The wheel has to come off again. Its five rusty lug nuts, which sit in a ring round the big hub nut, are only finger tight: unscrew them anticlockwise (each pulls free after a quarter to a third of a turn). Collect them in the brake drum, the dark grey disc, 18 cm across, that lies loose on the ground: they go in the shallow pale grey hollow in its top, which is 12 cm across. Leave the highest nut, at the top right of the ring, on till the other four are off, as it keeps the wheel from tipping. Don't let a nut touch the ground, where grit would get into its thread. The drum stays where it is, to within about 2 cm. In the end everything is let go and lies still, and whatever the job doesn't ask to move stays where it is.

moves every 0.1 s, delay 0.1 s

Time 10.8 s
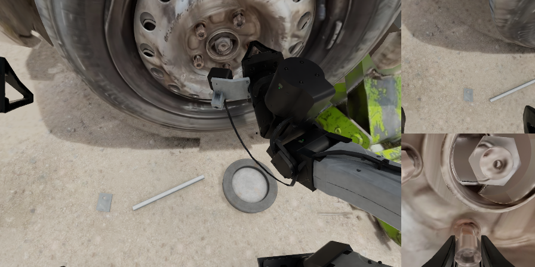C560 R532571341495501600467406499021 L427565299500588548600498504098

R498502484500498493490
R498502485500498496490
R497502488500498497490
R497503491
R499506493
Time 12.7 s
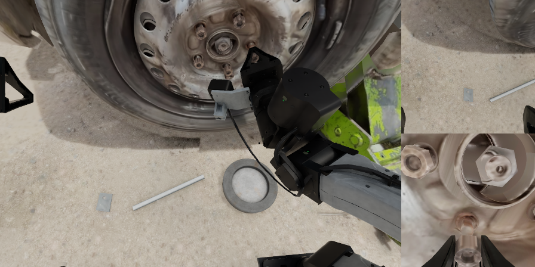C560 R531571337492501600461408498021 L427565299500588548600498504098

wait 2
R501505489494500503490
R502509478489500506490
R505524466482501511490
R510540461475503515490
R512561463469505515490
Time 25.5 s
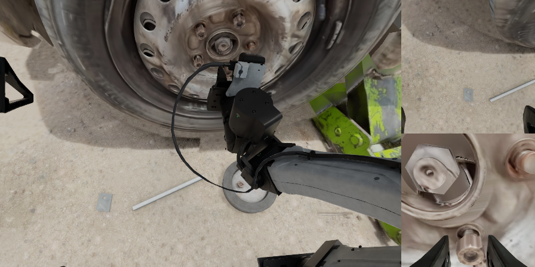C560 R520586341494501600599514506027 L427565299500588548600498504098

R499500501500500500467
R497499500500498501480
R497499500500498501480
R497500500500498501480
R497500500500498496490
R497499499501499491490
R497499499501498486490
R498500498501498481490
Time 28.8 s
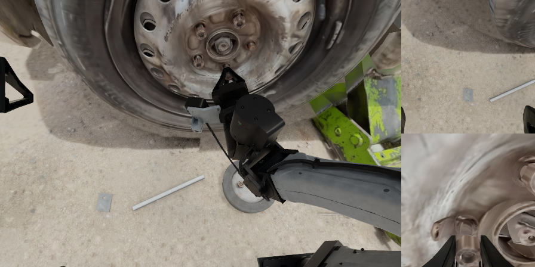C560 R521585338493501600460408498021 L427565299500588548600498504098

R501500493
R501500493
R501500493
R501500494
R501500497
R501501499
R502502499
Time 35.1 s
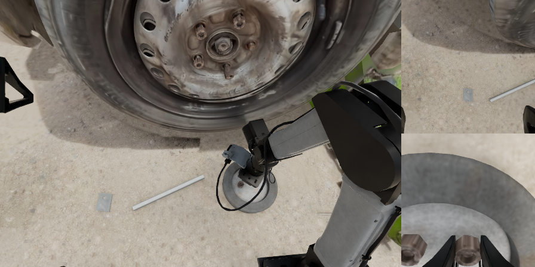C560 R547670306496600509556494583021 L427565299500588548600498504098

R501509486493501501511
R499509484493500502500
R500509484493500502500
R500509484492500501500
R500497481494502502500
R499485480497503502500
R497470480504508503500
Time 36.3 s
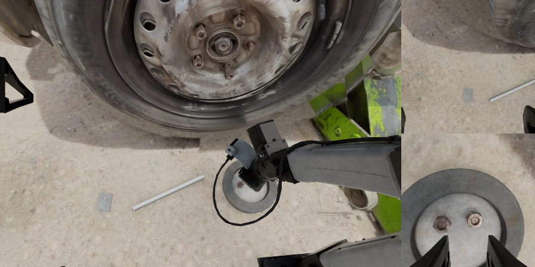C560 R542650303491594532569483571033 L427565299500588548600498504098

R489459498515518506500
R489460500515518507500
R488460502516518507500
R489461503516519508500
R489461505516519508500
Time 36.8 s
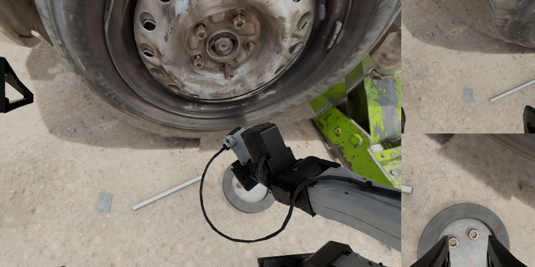C560 R533632304487582555581476553033 L427565299500588548600498504098

R489459509517519509500
R487456513519518510500
R484449517521517512500
R481445520523517514500
R479442522525516516500
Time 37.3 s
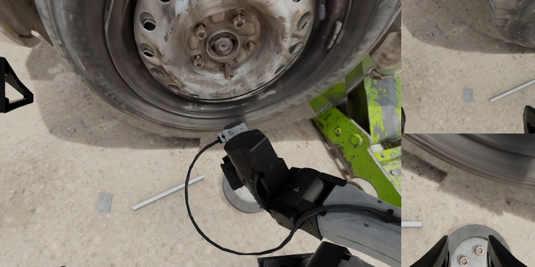C560 R525618306489566574591478534033 L427565299500588548600498504098

R478440524525515517500
R478440525526515518500
R477439526526514519500
R476441526526513519500
R476441527525512519500
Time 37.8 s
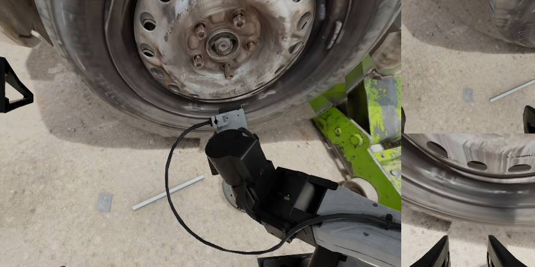C560 R517603312489545589597486519033 L427565299500588548600498504098

R475440528526511520500
R475440530526509522500
R475440531526508522500
R481448531524506519500
R486455530520505516500
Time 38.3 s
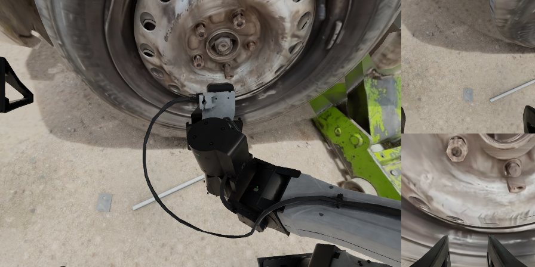C560 R506589323490517598599503509033 L427565299500588548600498504098

R492463525517504514500
R496468522514503511500
R496473518512502509500
R497478515509501507500
R496482514507500505500
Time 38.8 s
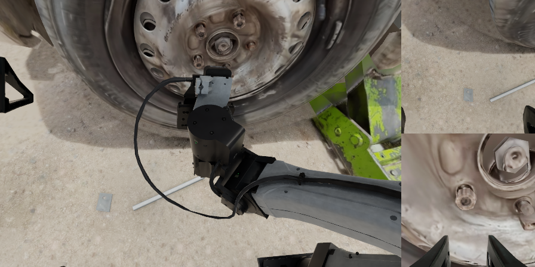C560 R505584329493506600599511507033 L427565299500588548600498504098

R497484514505500504500
R496486514504500503500
R496488514503500502500
R496490511503499502500
R497492508503499501500
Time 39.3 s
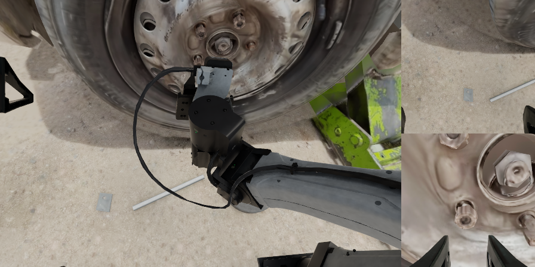C560 R504582333493504600599514506033 L427565299500588548600498504098

R497492505503499501500
R497492505
R497492505
R497493505
R497493505
R498493505
R498492504
R498492504
R498492504
R498492504
R498492504
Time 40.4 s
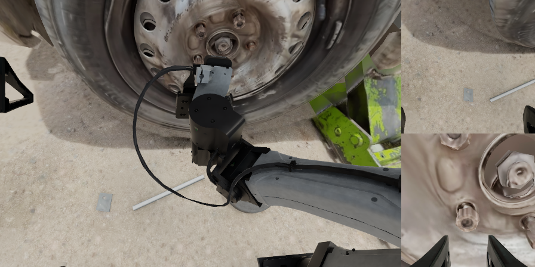C560 R504582333493503600599514507033 L427565299500588548600498504098

R498493504
R499495503
R499496503
R499497502
R499497502
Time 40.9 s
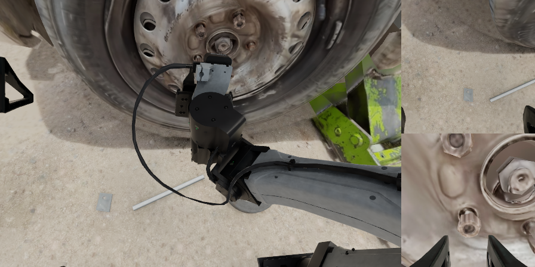C560 R504580334492502600599514507033 L427565299500588548600498504098

R499497502
R499497502
R499498502
R499497502
R499497502
R499498502
R499498502
R499499501
R500498501
R500498501
R499498504
R499498506
R499498510
R499498510
R498498510
R498499509
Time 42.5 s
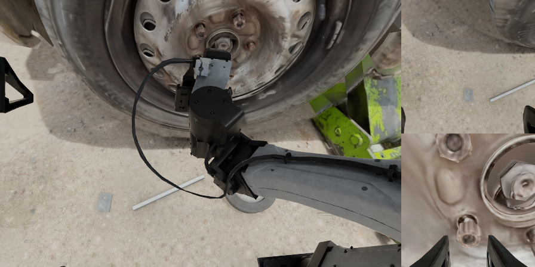C560 R504580337493501600599514507033 L427565299500588548600498504098

R497499509
R498499508
R498499506
R499499505
R499500504
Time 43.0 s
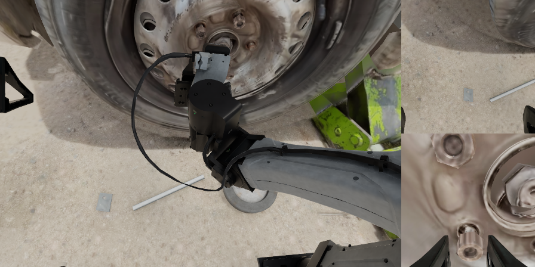C560 R503580339493501600599515507033 L427565299500588548600498504098

R499500503
R499500502
hold
hold
hold
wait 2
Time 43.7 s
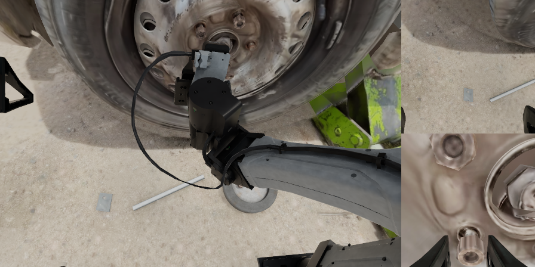C560 R503580340492501600599514507033 L427565299500588548600498504098

hold
R500500500500500500467
R500500500500500500467
R497500500500499500479
R497500500500499500479
R497500500500499500479
R497500499500499496490
R497500499500499491490
R497500498501499485490
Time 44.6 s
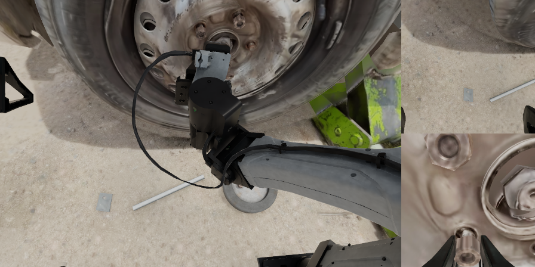C560 R504580340494501600599513506021 L427565299500588548600498504098

R497500498501499481490
R498500497501499478490
R498500497501499477490
R498500497502499469490
R498500497503499462490
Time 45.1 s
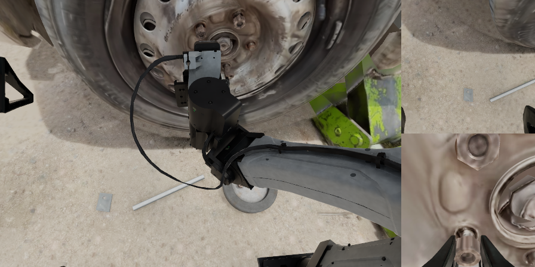C560 R504580340494501600599489506021 L427565299500588548600498504098

R499500497504499451490
R499500497504499443490
R499500497505500436490
R499500496505500432490
R500500496505500431490
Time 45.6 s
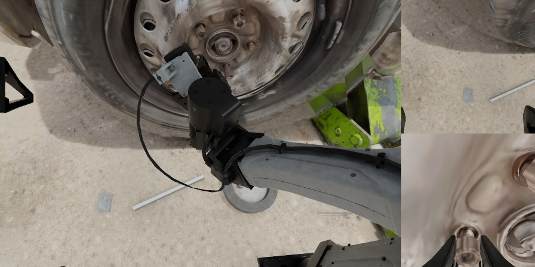C560 R504579340493501600570429505021 L427565299500588548600498504098

R500500496505500431490
R500500496505500433490
R500499496505499435490
R499499496504498442490
R498499496504498449490
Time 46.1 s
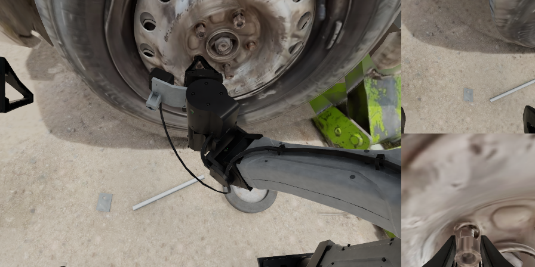C560 R504579339495501600499400501021 L427565299500588548600498504098

R498499494503497460490
R499499492502497469490
R500499489501498480490
R500499486501498489490
R502499485501498495490
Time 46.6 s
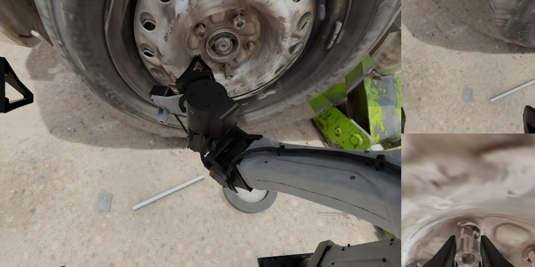C560 R504579339495501600462407499021 L427565299500588548600498504098

R502499485500498498490
R501498488
R501498490
R501499491
R501499491
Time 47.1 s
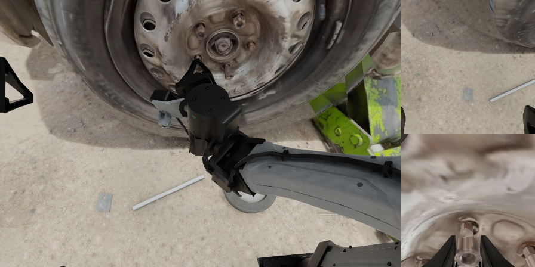C560 R504579337493501600460408499021 L427565299500588548600498504098

R502499491
R502499491
R502499492
R502499492
R502499492
R502499492
R502499492
R501498493
R501498496
hold
R501502499
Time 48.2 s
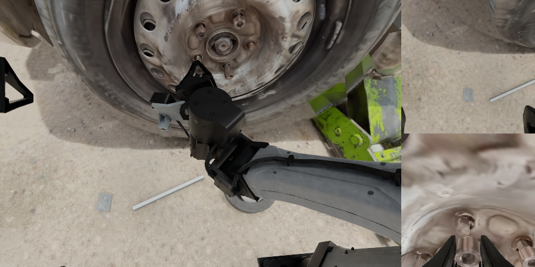C560 R504578335492501600461408498021 L427565299500588548600498504098

R501502500
hold
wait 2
R504504488495500503490
R507508477490500506490
R516520465483501511490
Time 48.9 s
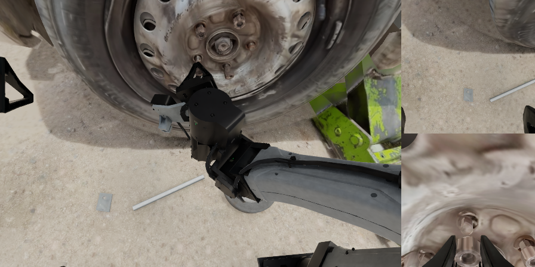C560 R504579332491505599461408501021 L427565299500588548600498504098

R524532460477503515490
R531549461472505515490
R534561462469506515490
R535567464467508514490
R534570465466508515490
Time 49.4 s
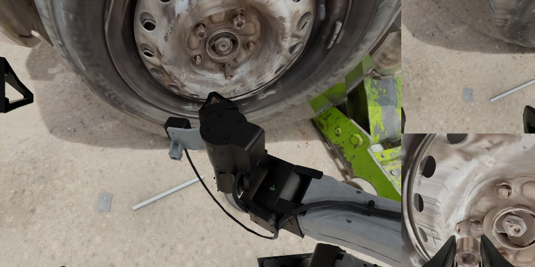C560 R514590317490530595481406528021 L427565299500588548600498504098

R533569466466509515490
R534569466466510515490
R535568468467512514490
R533567468467512514490
R531567469467513514490
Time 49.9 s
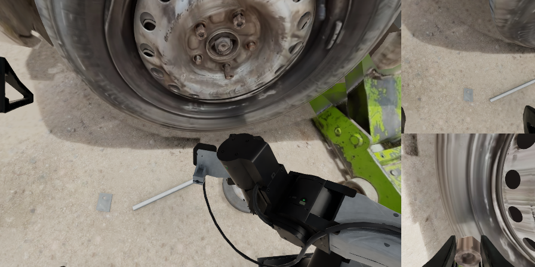C560 R529616304492565576505424565021 L427565299500588548600498504098

R529565470467514514490
R526564471468515513490
R523564472468515512490
R521567473468515510490
R520566475469515510490
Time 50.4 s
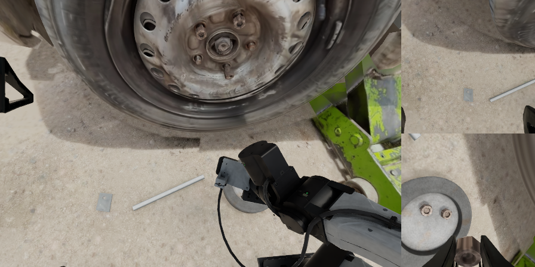C560 R542641294497589546528456585021 L427565299500588548600498504098

R515564480471516510490
R511561485473516510490
R505555491477515509490
R502548496481514508490
R496535504487511507490
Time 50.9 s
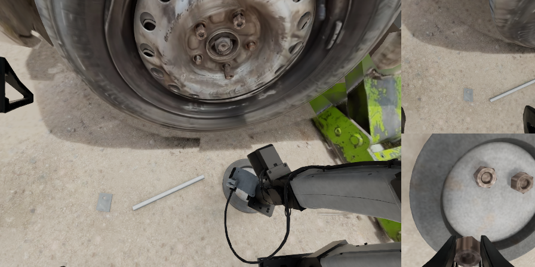C560 R549664286499599514547488587021 L427565299500588548600498504098

R494526509491509506490
R494518506493507504490
R495518504494506503490
R495520504496506503490
R495520505498506504490
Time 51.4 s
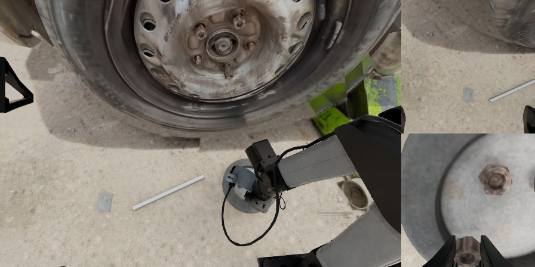C560 R549667287499600503552498585021 L427565299500588548600498504098

R495519506500505504490
R495519506501505504490
R495519506502505504490
R494519506502504504490
R494519506502504504490
